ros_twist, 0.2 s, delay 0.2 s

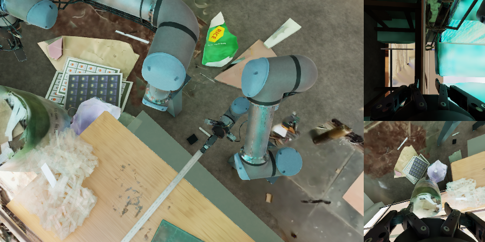R 370 -709 1185, 35 -17 -92, 35 94 -4, 88. L 182 41 783, 100 -1 4, -4 0 100, 52. Camera 285 -5 1968, -13 -11 -99, -65 76 0

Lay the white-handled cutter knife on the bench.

right_twist: {linear: {x: 0.000, y: 0.000, z: 0.000}, angular: {x: 0.00, y: 0.00, z: 0.00}}
right_gripper: {position: 0.087}
left_twist: {linear: {x: -0.025, y: 0.001, z: -0.001}, angular: {x: 0.00, y: 0.00, z: 0.00}}
left_gripper: {position: 0.053}
